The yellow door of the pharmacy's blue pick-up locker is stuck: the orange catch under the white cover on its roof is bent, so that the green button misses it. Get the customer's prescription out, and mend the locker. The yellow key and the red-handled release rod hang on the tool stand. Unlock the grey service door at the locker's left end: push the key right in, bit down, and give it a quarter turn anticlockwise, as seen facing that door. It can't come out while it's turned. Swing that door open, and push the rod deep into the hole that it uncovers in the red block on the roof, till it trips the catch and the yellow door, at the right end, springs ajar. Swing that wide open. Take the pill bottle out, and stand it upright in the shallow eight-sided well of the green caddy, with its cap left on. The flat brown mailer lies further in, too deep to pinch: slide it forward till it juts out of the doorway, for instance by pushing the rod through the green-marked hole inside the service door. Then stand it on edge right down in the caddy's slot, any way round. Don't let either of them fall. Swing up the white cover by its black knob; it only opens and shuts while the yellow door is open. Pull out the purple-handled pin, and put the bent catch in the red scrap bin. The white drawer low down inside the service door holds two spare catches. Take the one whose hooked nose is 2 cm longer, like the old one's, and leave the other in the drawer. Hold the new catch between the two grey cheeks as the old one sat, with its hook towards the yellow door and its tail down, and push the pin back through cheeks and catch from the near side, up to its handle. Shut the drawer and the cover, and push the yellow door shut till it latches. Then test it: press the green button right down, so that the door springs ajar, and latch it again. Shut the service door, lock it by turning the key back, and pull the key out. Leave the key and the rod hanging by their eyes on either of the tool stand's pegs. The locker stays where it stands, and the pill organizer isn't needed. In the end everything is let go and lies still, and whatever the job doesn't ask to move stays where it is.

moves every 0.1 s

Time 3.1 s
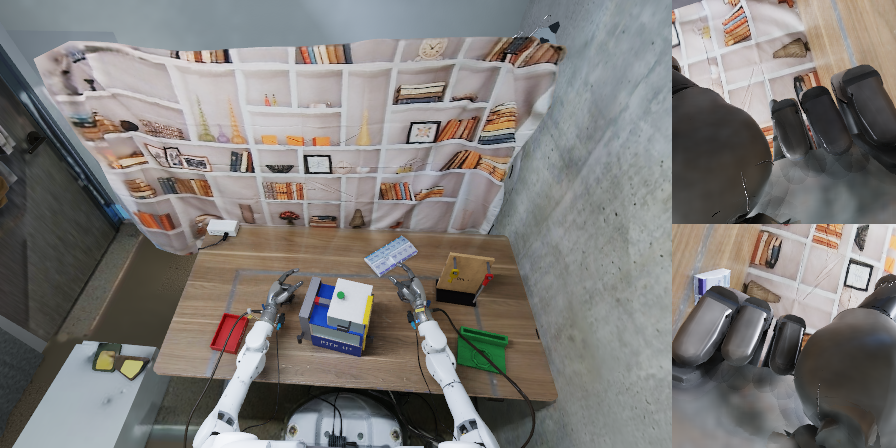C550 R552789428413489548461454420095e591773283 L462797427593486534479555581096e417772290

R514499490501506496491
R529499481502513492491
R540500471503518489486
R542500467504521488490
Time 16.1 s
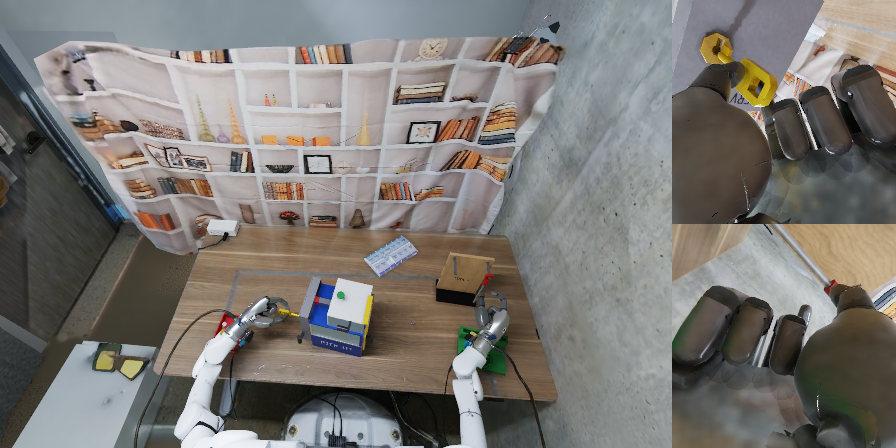C550 R637788406493509599400499493026e587777266 L454794392594533495508494600007e406764296

L506501498e504504496
L506501498e504505496
L506499499
L507500498
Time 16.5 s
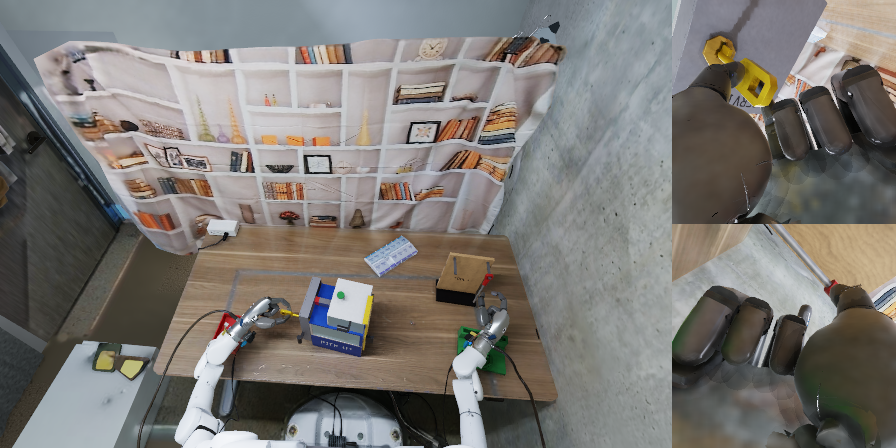C550 R637788406493509599400499493026e587777266 L455794391594534495508494600007e407765294

L506501498
L503500499
hold
hold
L507500499
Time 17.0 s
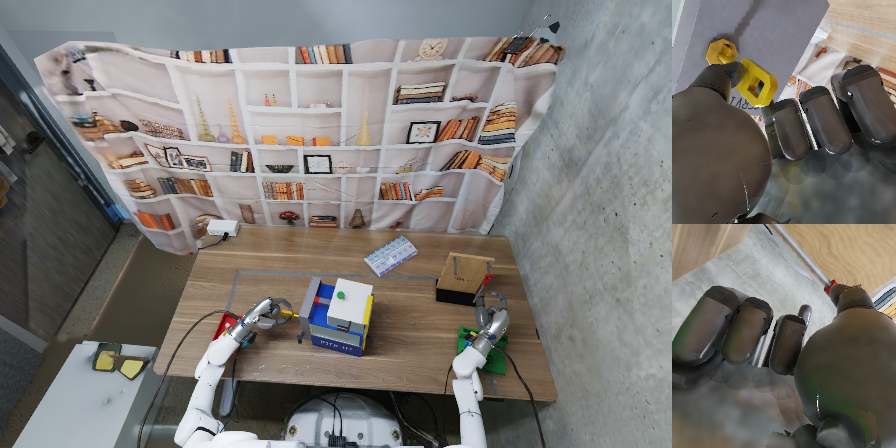C550 R637788406493509599400499493026e587777266 L456794391594534494508494600007e407765293

L512500498
L514500497
L513500497
L508500498
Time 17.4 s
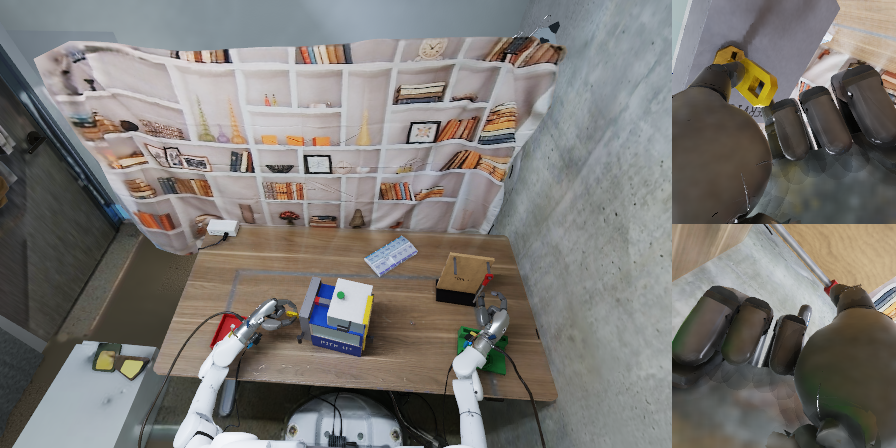C550 R637788406493509599400499493026e587777266 L461794390594534494508494599007e406766290

L503500499
L501500499
hold
hold
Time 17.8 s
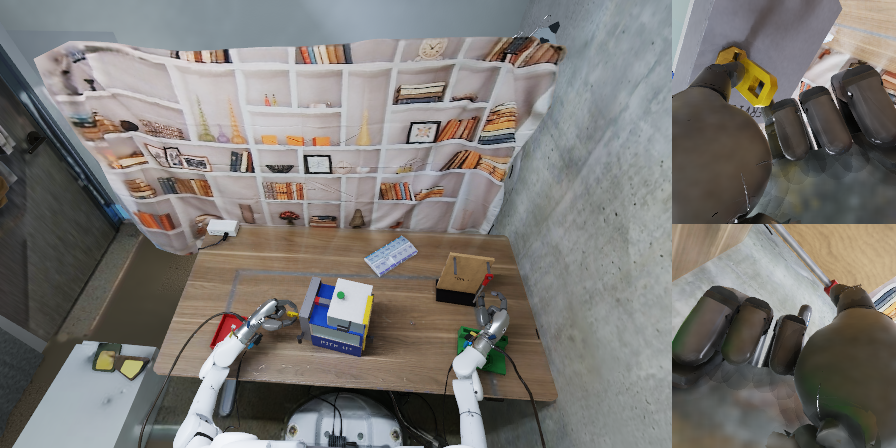C550 R637788406493509599400499493026e587777266 L461794389594533494508494600007e405766289

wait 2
L500500500493501502496
L500500500486501503496
L500500499483501504496
L501500499482500504496
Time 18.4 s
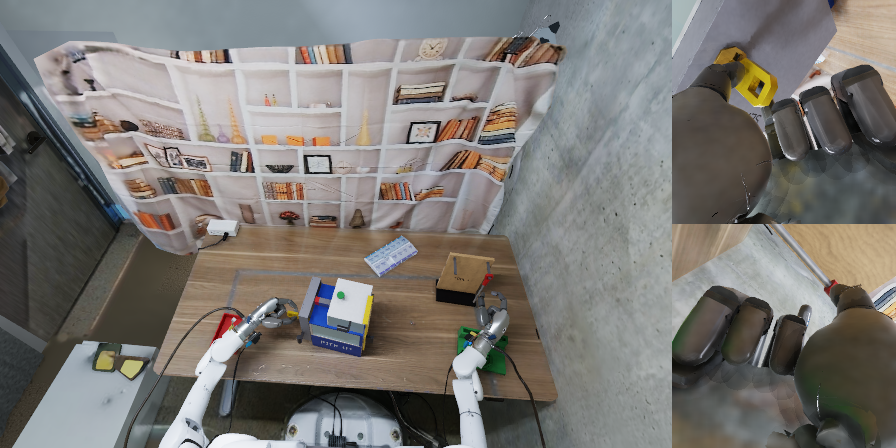C550 R637788406493509599400499493026e587777266 L461794390593536488509510599007e400762284

L501500499482500504496
L501500499483500504496
L501500499483500504496
L501500499483500504496
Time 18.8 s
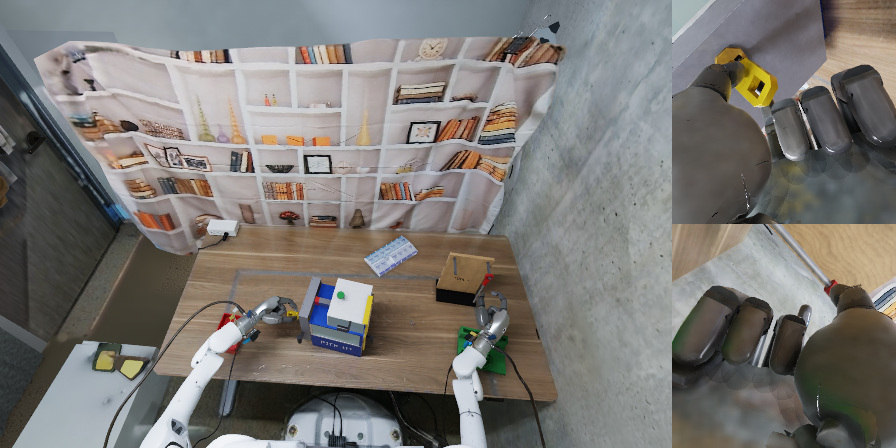C550 R637788406493509599400499493026e587777266 L461795390590537479507536593007e392755281

L501500499483501504496
L501500499483501505496
L501499500483501505496
L501499499482501504496
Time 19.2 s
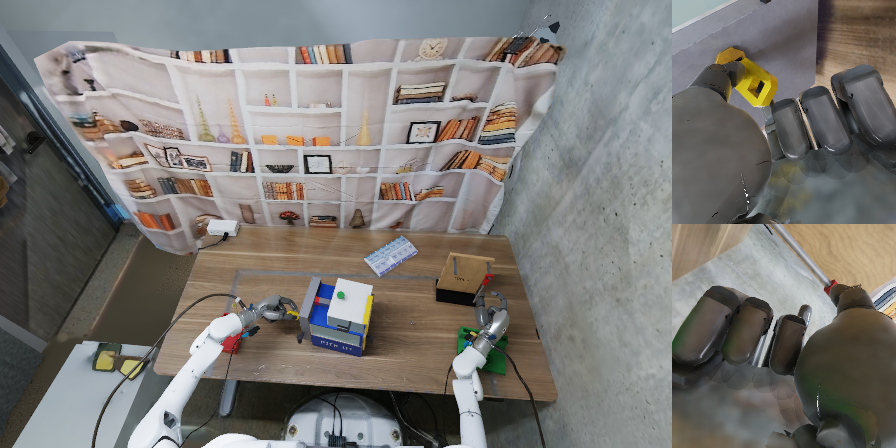C550 R637788406493509599400499493026e587777266 L461795390588536469503561579007e387747285

L501499500482501504496
L501499500483501504496
L501499500483501504496
L501499500483501504496
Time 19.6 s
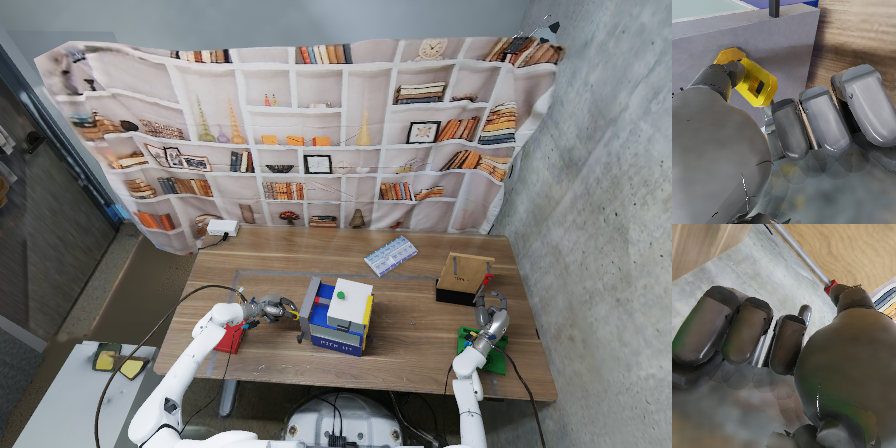C550 R637788406493509599400499493026e587777266 L461795390585533460499578562007e387743292

L501499500482501504496
L502499500482501504496
L502499500482500504496
L502499500482500504496
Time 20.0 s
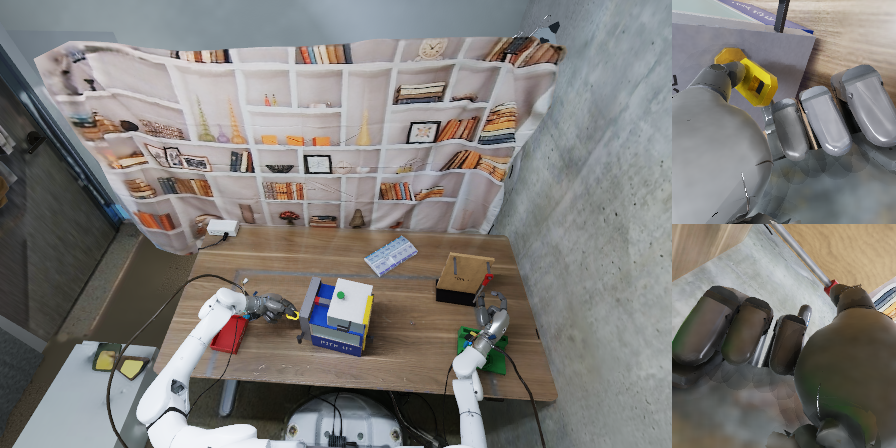C550 R637788406493509599400499493026e587777266 L461795390583529453494590544007e390741301

L502499500482501503496
L502499500482501503496
L502499500482500504496
L502499500482500504496
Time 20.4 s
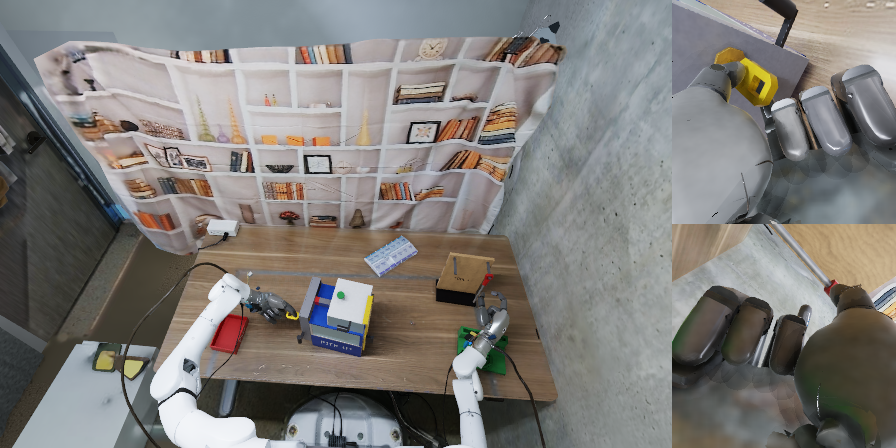C550 R637788406493509599400499493026e587777266 L461795390582522447488597520007e395737314

L502500500481500503496
L502500500481500503496
L502499500489500502534
L502499500496500501534e503490509
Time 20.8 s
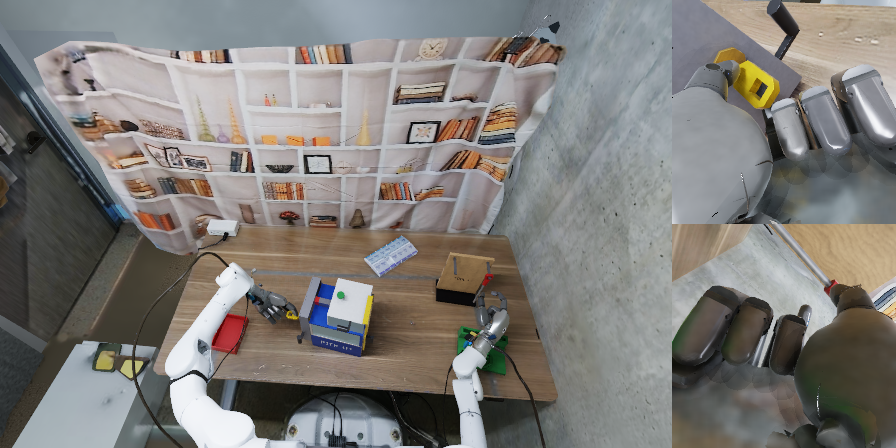C550 R637788406493509599400499493026e587777266 L462795389581513443483599498024e403733325

L502500500499500500521e499493503
L498500501
L498499501
hold
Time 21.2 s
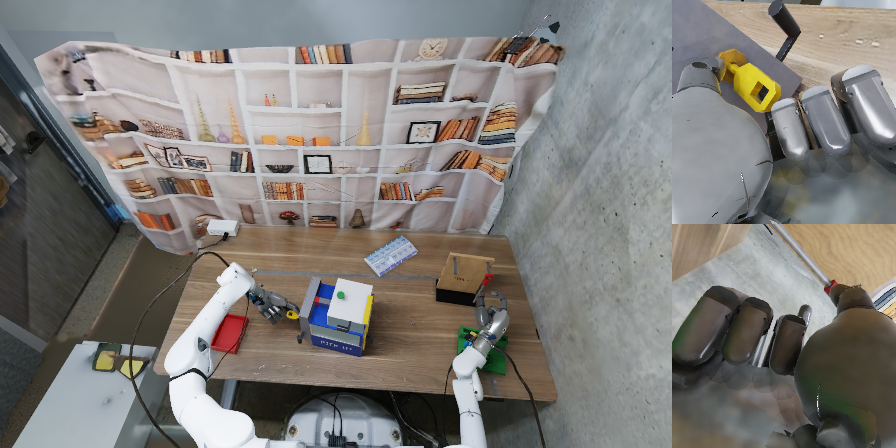C550 R637788406493509599400499493026e587777266 L462795389581513443482598498035e403731325

hold
hold
hold
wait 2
L483500504
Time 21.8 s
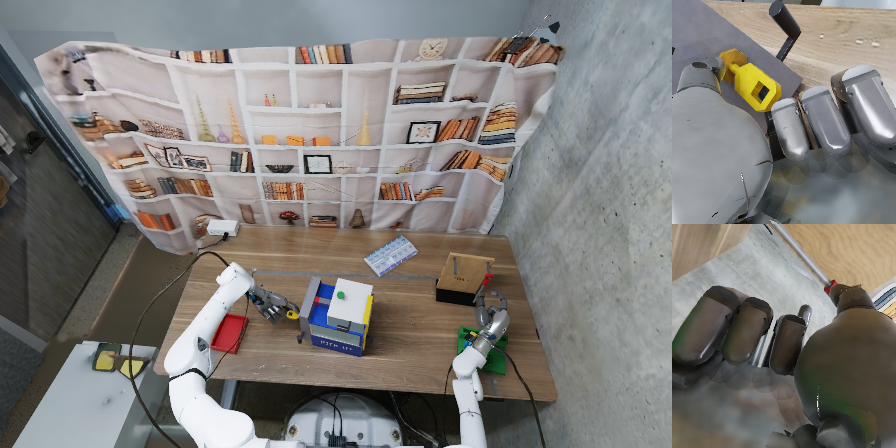C550 R637788406493509599400499493026e587777266 L461795390581513442483599498035e402731325

L465500508
L458500506506495502500
L461498500512490504500
L472498486520489506500e451492435
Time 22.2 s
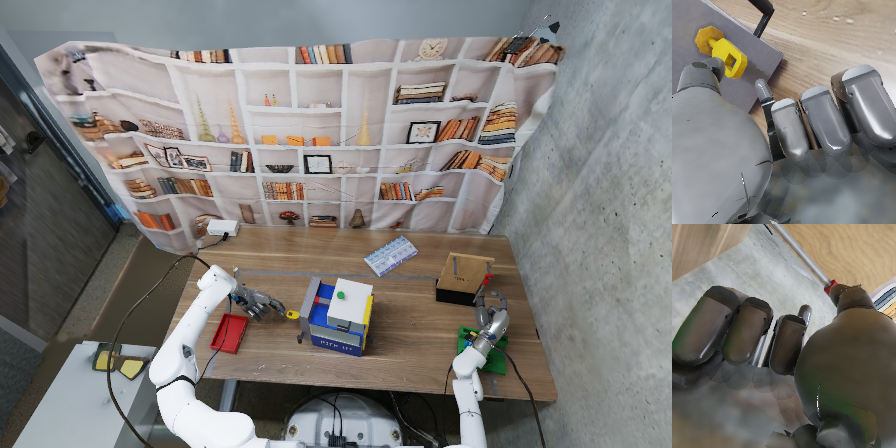C550 R637788406493509599400499493026e587777266 L448794393584519450481598506035e396729320

L483500476525489509500e451486418
L497504464530493511500
L509507458532496511500
L522513454533498508500e486484413
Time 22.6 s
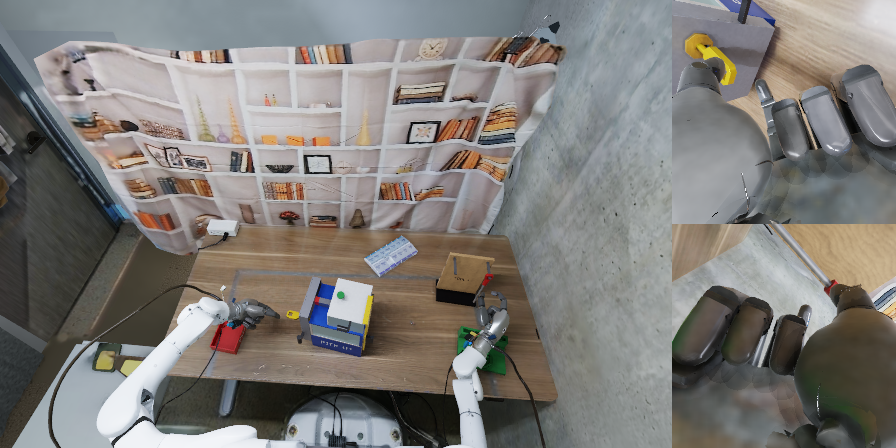C550 R637788406493509599400499493026e587777266 L443792387587542472470588538035e379722291

L534514452540498506500e497525398
L542511452547497503500e506544386
L544507450553494500500e513551378
L533502452554490498500e518548382
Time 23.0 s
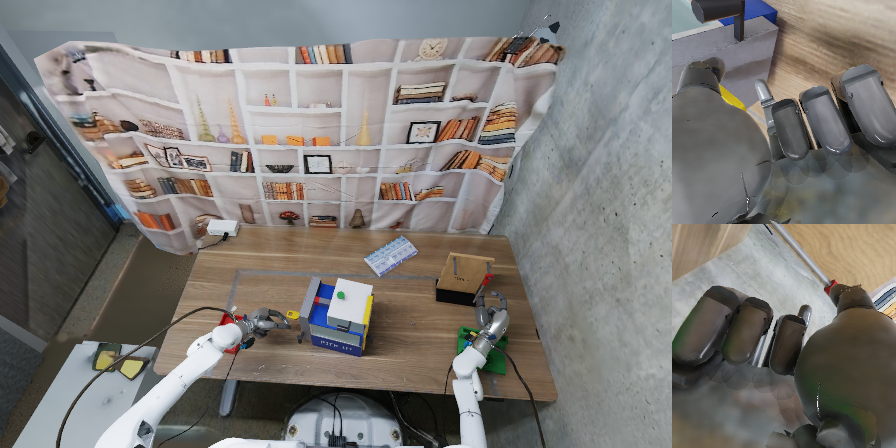C550 R637788406493509599400499493026e587777266 L454799381585552487469568567035e379732273

L522498455551488497500e523543393
L518498460541488496496e524536418
L519507466523492494500e523529453
L521515485506497496500
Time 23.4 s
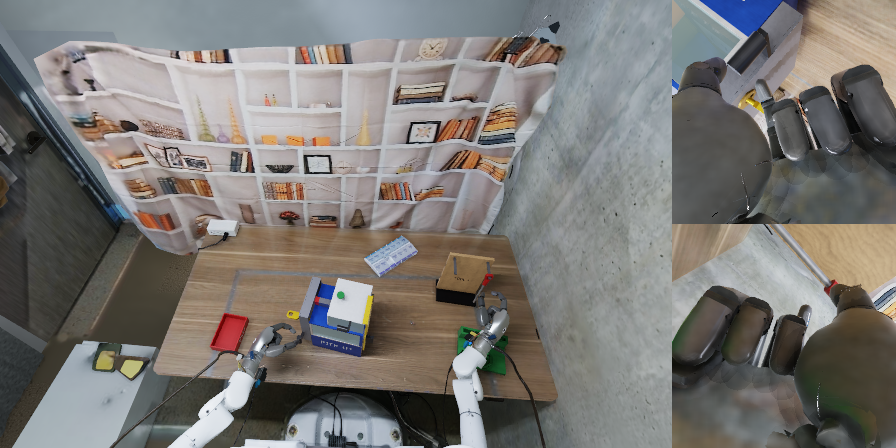C550 R637788406493509599400499493026e587777266 L460798371587546520463533587033e385744250

L519514502
L513505505501500499468
L505501502501500499468
L501500500500500500489
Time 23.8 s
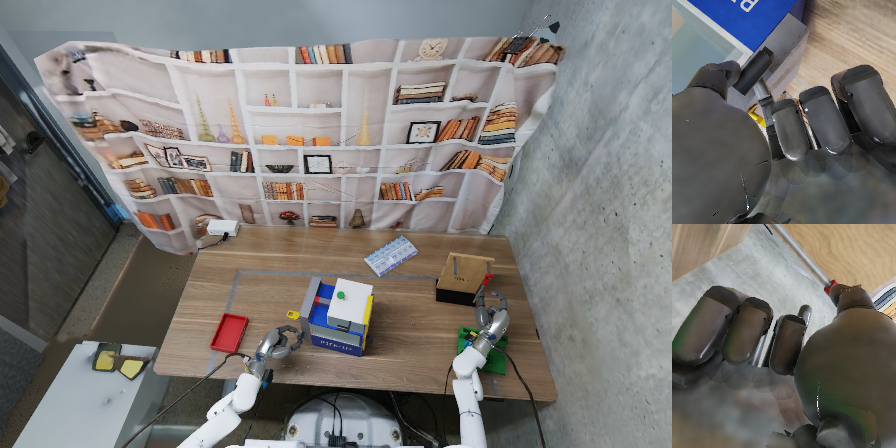C550 R637788406493509599400499493026e587777267 L465802371587544521462532587014e388749251

L500500500500500500489
L500500500500500500489
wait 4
R499502510500501499500 L485500507
R498503519500502499500 L470500514
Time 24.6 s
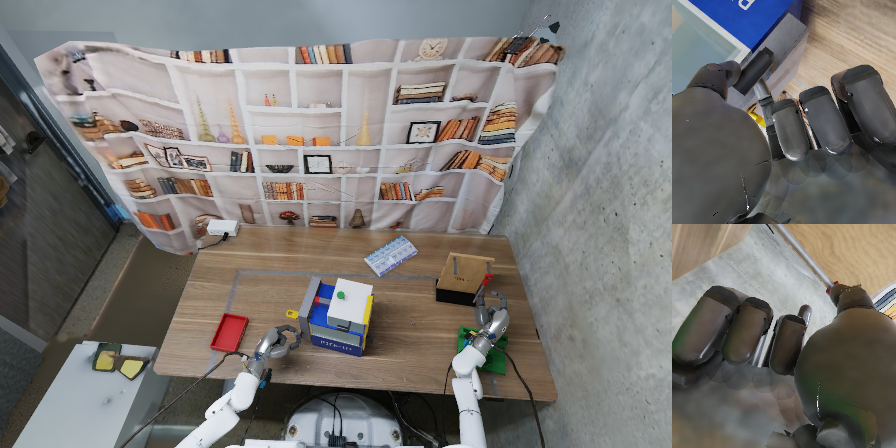C550 R638789408495509599400500495026e586777269 L462802372588544520463533587013e387749251

R496502523 L456500526
R496501522501501499500 L452500533
R498501519 L453500541
R498502517 L458500545
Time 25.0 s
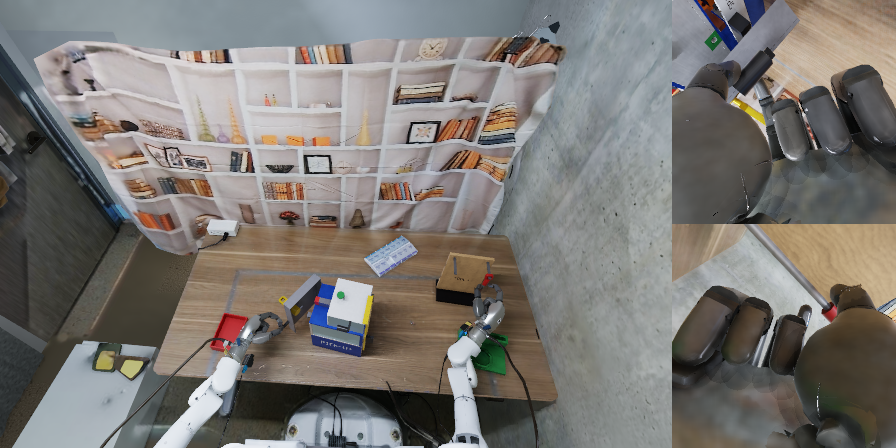C550 R637789416496508600400501496026e585776278 L445802386587544521463533587013e387749259

R499501510500500500473 L466500548
R499500504500500500473 L470500552
L477499556
L482499558
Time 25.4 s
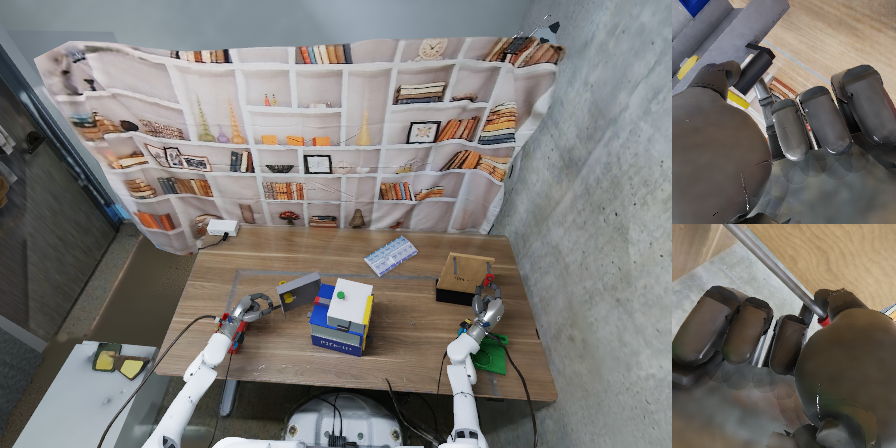C550 R637789417496508600400501496002e585776281 L435802406587544520463533587013e391755274

L490499560
L495499561
L503498561
L509498560
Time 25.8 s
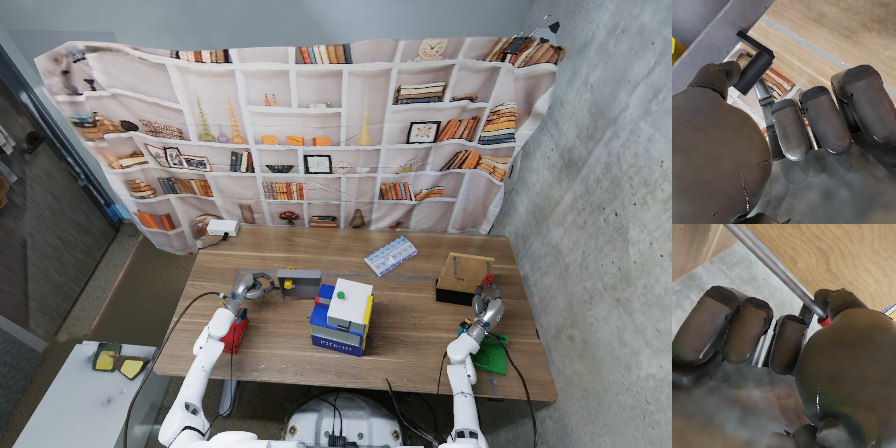C550 R637789417496508600400501496002e585776281 L435802429587544521463532587013e400759295

Re495502500 L514498553
Re494502500 L516498546
L515499535
R502500499 L514499528
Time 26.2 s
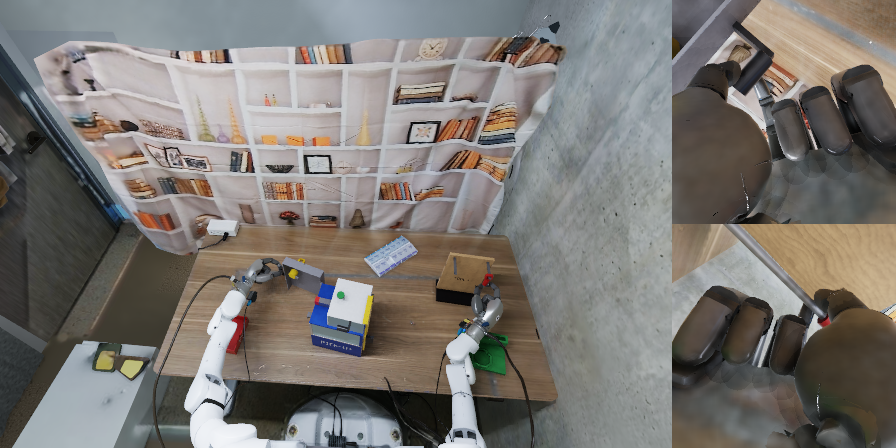C550 R636789418496508600400501496002e584776281 L442802444587544521463532587013e412757312

L511499521
L510499517
L505499510500500500522
L501499504500500500522
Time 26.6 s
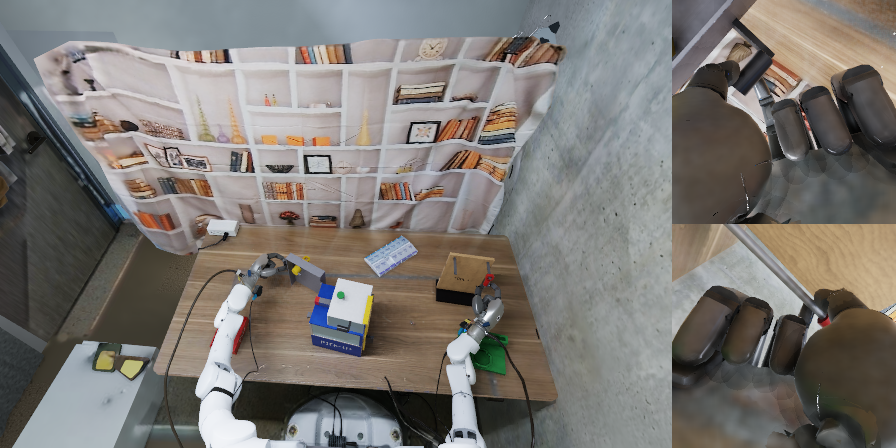C550 R637789417496508600400501496002e584776281 L446802449587544521463532587014e417754319

L499500501500499500516
hold
hold
L498501499
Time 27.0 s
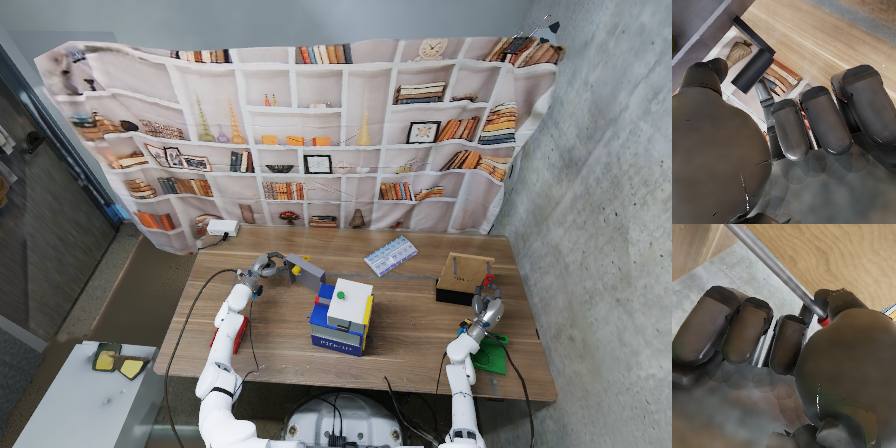C550 R637789417496508600400501496002e583776281 L446801450587544521462532587030e417754319

hold
hold
hold
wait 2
R499497500 L488494497
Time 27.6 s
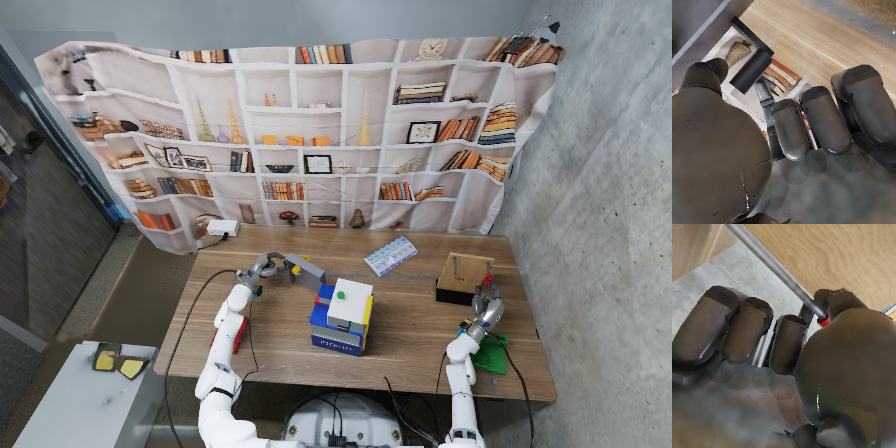C550 R637789417496508600400501496002e583777281 L445801449587544521462532587030e416754318

R499493500 L476489493
R499493500 L480492495
R501495500 L493498498
R501498500 L503501499
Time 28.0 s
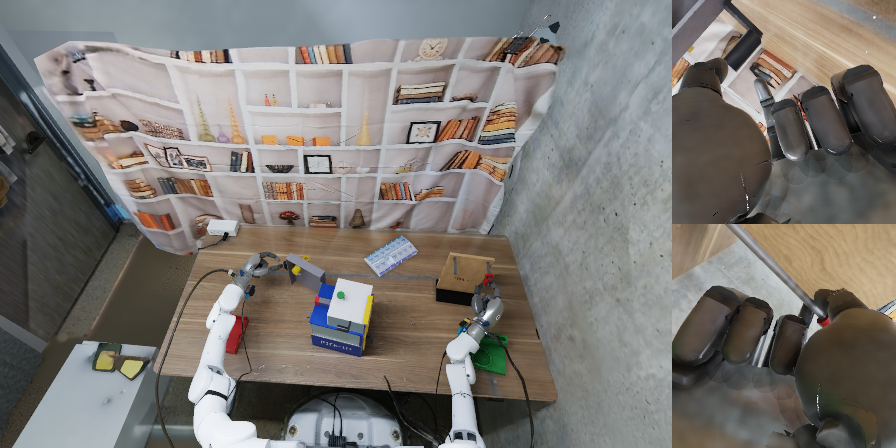C550 R636788417496509600400501496002e583777280 L439799448587544522462532587030e413754317

R501498500 L503501499
R501498500 L502501499
R501498500
R501498500
hold
R500499495 L500485489501501500500
